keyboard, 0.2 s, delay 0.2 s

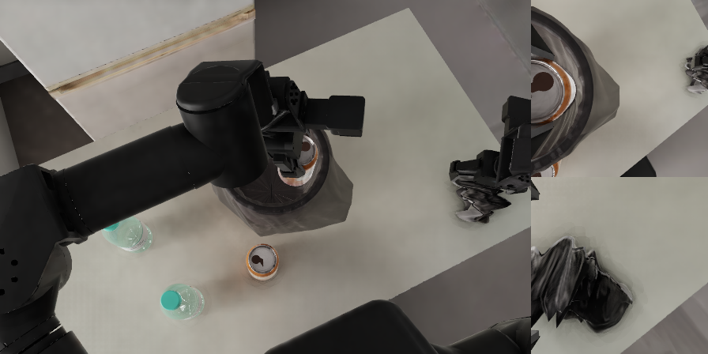R 443 982 263, 0 100 0, 97 0 -24, 106. L 54 755 255, 31 95 -4, -14 1 -99, 58. Camera 1050, 0 96 27, 100 0 0

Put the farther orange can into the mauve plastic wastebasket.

L> f11 x5
